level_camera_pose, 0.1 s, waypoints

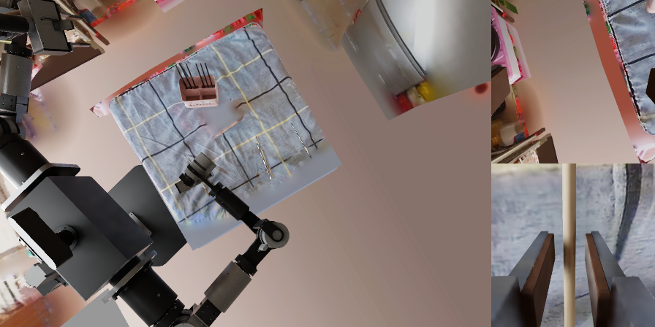R -206 1373 -18, 0 100 0, 87 0 50, 16. L -520 972 453, 39 87 30, 21 24 -95, 74. Camera 1387, 0 100 4, 100 0 0
R448843245500600500587500550016 L370743363539587530521524405074

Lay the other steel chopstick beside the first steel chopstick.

R449841245500600500587500549016
